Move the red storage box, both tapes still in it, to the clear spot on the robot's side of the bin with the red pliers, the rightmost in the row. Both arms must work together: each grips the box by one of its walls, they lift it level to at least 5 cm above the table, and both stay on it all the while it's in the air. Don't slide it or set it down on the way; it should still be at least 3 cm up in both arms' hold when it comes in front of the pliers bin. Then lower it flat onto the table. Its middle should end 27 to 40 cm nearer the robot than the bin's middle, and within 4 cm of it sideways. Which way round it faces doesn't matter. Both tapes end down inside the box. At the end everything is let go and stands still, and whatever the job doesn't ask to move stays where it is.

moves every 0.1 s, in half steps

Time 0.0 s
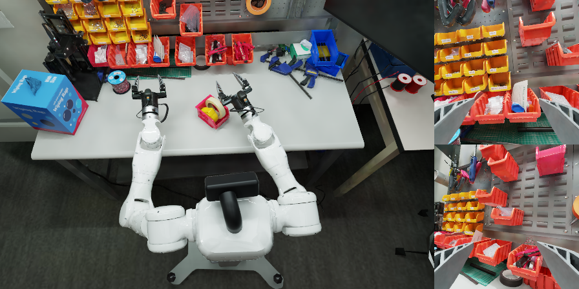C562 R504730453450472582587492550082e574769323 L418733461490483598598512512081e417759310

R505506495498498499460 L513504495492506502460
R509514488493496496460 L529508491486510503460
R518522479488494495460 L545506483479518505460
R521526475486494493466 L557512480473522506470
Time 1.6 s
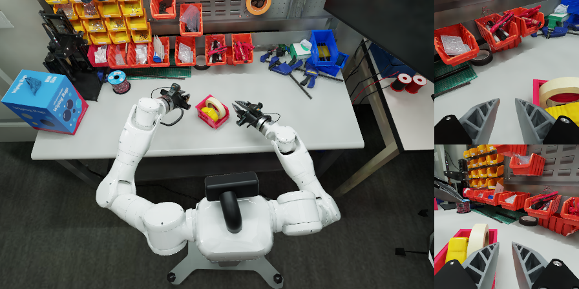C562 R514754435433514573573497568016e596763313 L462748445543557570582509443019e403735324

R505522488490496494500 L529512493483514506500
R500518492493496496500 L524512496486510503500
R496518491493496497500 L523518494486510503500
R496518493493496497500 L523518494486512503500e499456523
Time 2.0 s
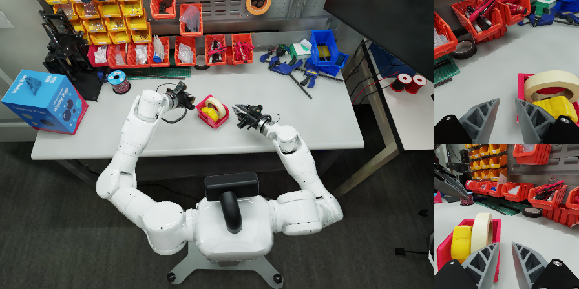C562 R515758433431520570571499570016e597762313 L468751443547565560576504435019e405729330

R496516493495496497500 L516514496488508503500e496454517
R499512496495498497500 L506510499491506504500
R497512497 L506510499493506504500
R496508499496498499500 L508510498494504501500
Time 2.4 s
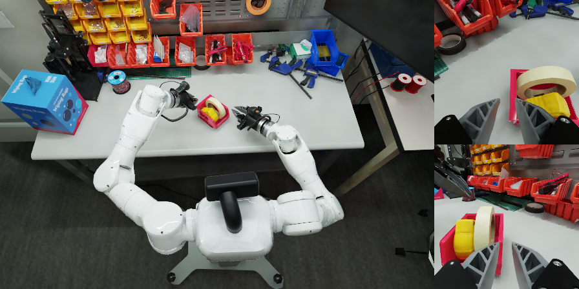C562 R514761432431523568570500571016e598762313 L470754443549569553573501432019e405722333

R494510499495498497500 L508512498494504501500
R494508499 L510514498492506502500e501466512
R496506499498498499500 L506510501494504501500e498462511
L493504504
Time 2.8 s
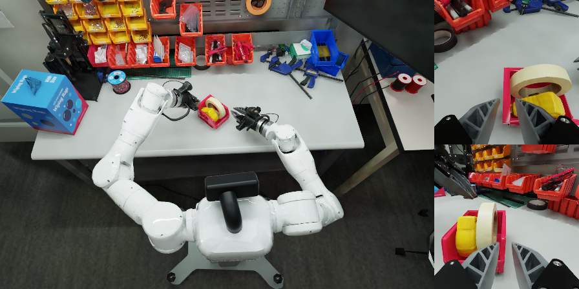C562 R513762432430526567569500572016e598761314 L472756442550571548571498429019e405718335

L492502502
L496500501
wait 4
R489508505 L505514505
R480518509 L512528507
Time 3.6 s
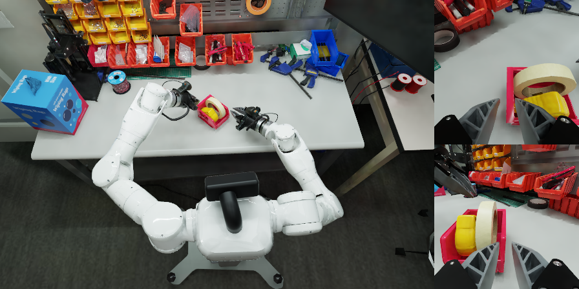C562 R512763432430526566569501572016e597761315 L472757443550571549571499430019e405718335

R473520515 L518540506498502500500
R473520517 L518542506e509496510
R476516520 L516538508e509492510
R478514520 L511532510
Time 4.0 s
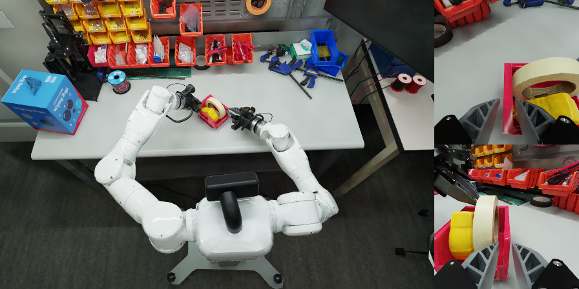C562 R507768435430526566569501572016e594763318 L475764445550572548571499429019e407718337

R482510519 L511524510
R488504511 L508514506
R492504510 L505516503
R492504510 L507516503
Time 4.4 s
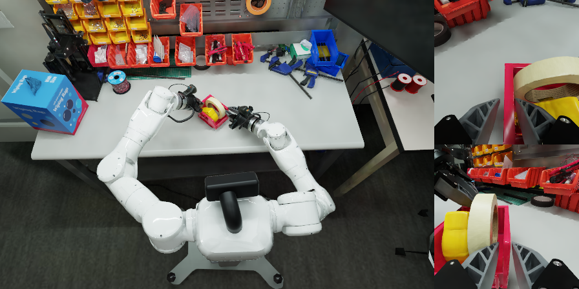C562 R505769437430526566569501572016e592763320 L476766446550572549571499429019e408719338

R490506511 L507520504e503488505
R490504511 L507516504e501484506
R493500506502502500494 L504508499501500504493
R494498499502502500494 L508502492500500502493
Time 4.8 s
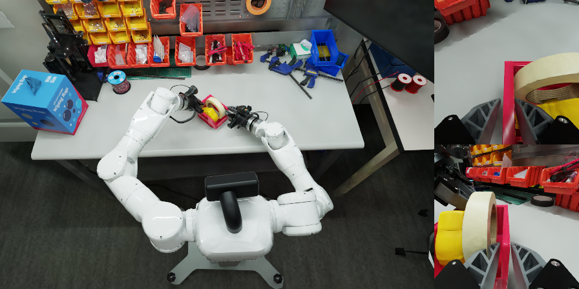C562 R504770439430526567569501572012e590764321 L477769447549572549571499429015e408717338

R495498497502500500487 L510500491500502500483
R497502497500500498490 L505502495500500500487
hold
hold
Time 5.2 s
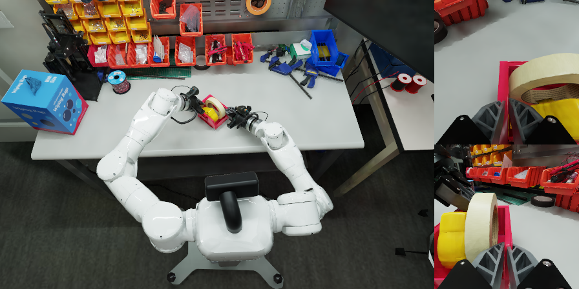C562 R503770439431526567570501572002e590764321 L478769446549572549571500429002e408717338

hold
hold
hold
hold
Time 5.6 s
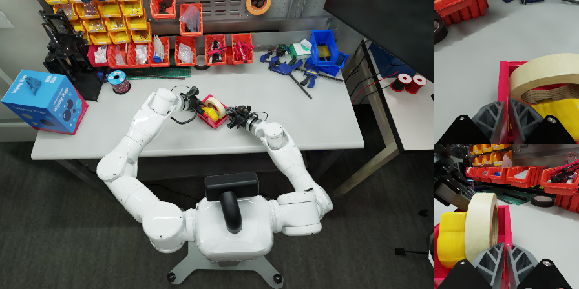C562 R503770439431526567570500572002e590764321 L478769446549572549571500429002e408717338

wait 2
R500486500 L500488500
R500472500 L500474500
R502440501 L502440501
R505410505 L508410506
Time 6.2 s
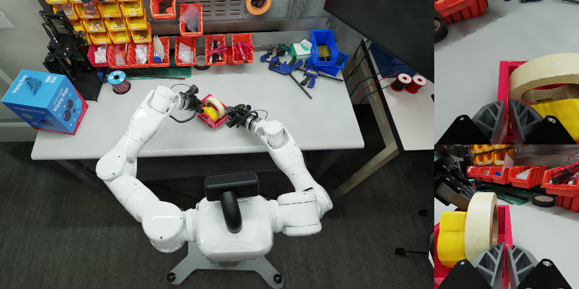C562 R503765438431529566569501572003e590763323 L478764445548574547571499430002e408715339

R517402510507500503499 L519400510e505448513
R525410511505500503499 L526410512e510446516
R518444508 L518444508
R508472506 L510472506
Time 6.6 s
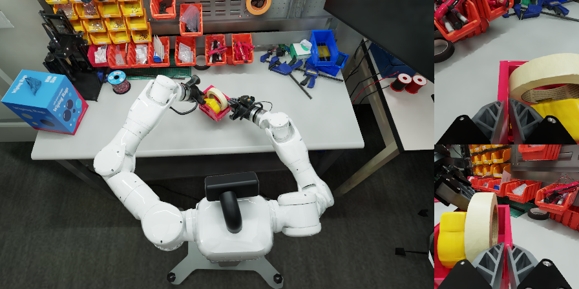C562 R506752439431527567569500572003e591761326 L481752446549573549571499430002e409708340

R502490501 L503490503
R502490501 L503492503
R502490501 L504492501
R502490501 L503490503
R500492502 L503490503
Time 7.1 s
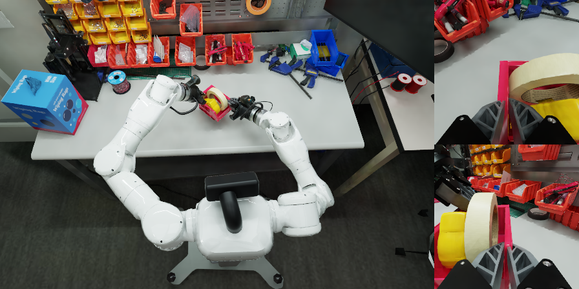C562 R506752439431527567569500572003e591761326 L481751446549572549571499429002e409708341

R500494502 L502494501
R500496500
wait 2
R513498503 L515498503
R528498506 L530498505
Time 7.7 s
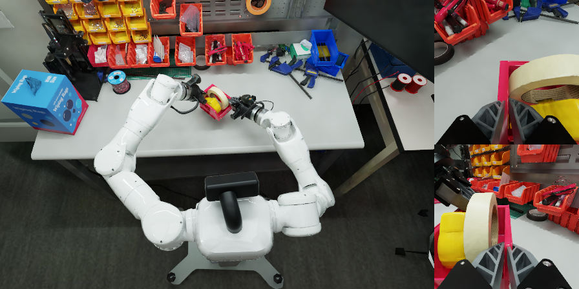C562 R508751440431526567569500572002e593760326 L483750447549572549571500430002e410707342

R552502510 L554502510
R566506511 L566506511e536486531
R575504513 L575504511e540480532
R573504512 L573502512
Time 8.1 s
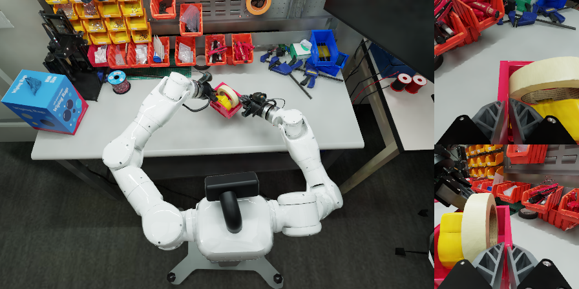C562 R521751442430526567569500572002e599757324 L495750449549572549571499430002e417706347

R562506512 L564504510
R562508510 L564506510
R569508513 L570504510e550482527
R564506512 L566504509e547474524
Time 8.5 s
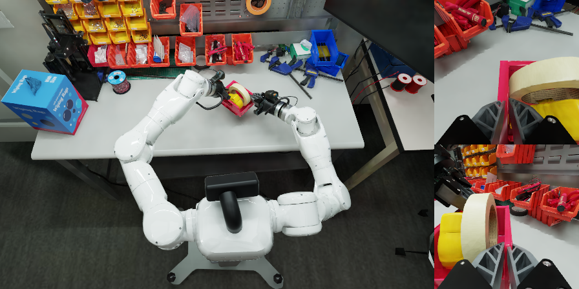C562 R534751445430526567569500572002e604753322 L508750452549572549571499430002e425705352

R556524509 L558522509
R556544509 L556540509
R546548505 L546546505
R525550502 L525548500
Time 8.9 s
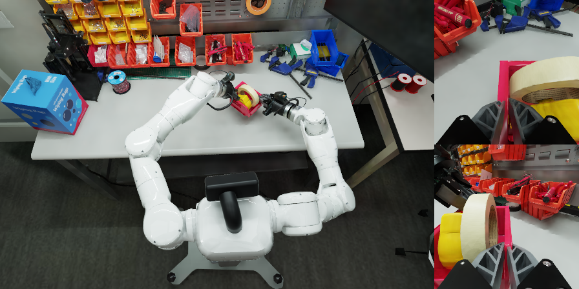C562 R543756446430525567569500572002e606751321 L518756454549572549571500429002e433705355

R508550500 L510548498e507502503
R501552498 L503550497e504498501
R500542498 L499540496
R498534499 L500530498
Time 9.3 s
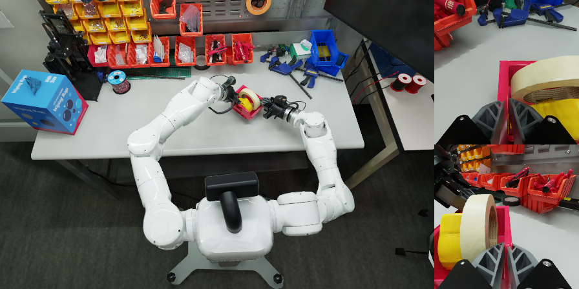C562 R544763447430526567569500572002e606752320 L519762454550571549571499430002e433706355

R498532499 L499528496
R497530497 L499526496
R499528496 L501524496
R500526498 L501524498
